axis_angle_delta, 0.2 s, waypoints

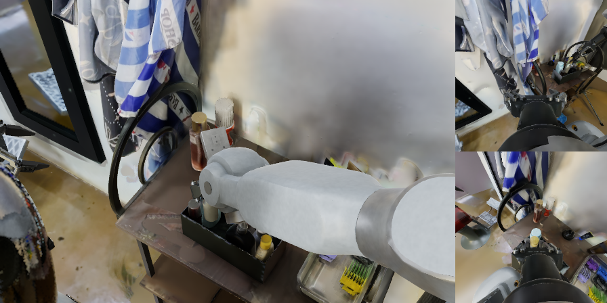R 441 118 203, 36 45 -82, 79 -61 1, 29. L 300 458 233, 75 -31 -59, -39 -92 -3, 102. Camera 17 -229 947, 54 38 -75, 58 -82 0

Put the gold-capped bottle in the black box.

right position: -0.5 0.2 -5.9; rotation: 0.35 0.92 0.16 0.5; gripper: 1.5
